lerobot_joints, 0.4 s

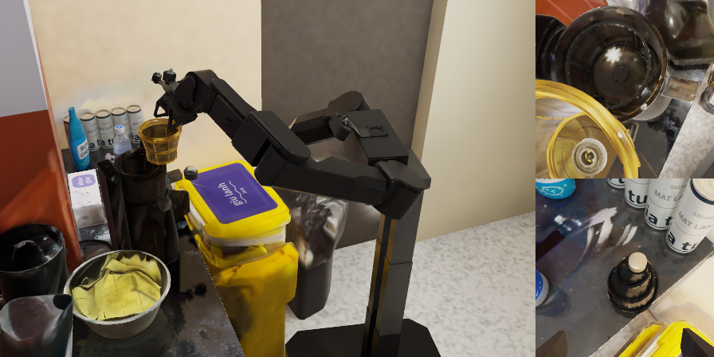R joints -56 31 -7 -66 -11 -3 81, 713 -540 218, 63 -32 -71, -44 -90 1, 62. L joints 118 -15 -87 68 99 0 -78, 662 -6 453, 47 -29 -83, -77 -60 -22, 6. Torso joints 20. Base. Camera 626 1447 1262, -12 -82 -56, -99 15 0
{"right_j1.pos": -55.8, "right_j2.pos": 31.2, "right_j3.pos": -6.9, "right_j4.pos": -66.0, "right_j5.pos": -10.6, "right_j6.pos": -2.9, "right_j7.pos": 81.0, "right_grip.pos": 62, "left_j1.pos": 118.3, "left_j2.pos": -15.4, "left_j3.pos": -87.4, "left_j4.pos": 68.2, "left_j5.pos": 98.7, "left_j6.pos": 0.5, "left_j7.pos": -78.4, "left_grip.pos": 6, "t1.pos": 20.0, "forward.pos": 0.0, "left.pos": 0.0, "turn_left.pos": 0.0}

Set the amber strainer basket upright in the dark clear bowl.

{"right_j1.pos": -55.8, "right_j2.pos": 31.2, "right_j3.pos": -6.9, "right_j4.pos": -66.0, "right_j5.pos": -10.6, "right_j6.pos": -2.9, "right_j7.pos": 81.0, "right_grip.pos": 61, "left_j1.pos": 119.1, "left_j2.pos": -14.2, "left_j3.pos": -89.3, "left_j4.pos": 65.2, "left_j5.pos": 101.2, "left_j6.pos": -0.9, "left_j7.pos": -77.8, "left_grip.pos": 0, "t1.pos": 20.0, "forward.pos": -0.1, "left.pos": -0.1, "turn_left.pos": 0.0}
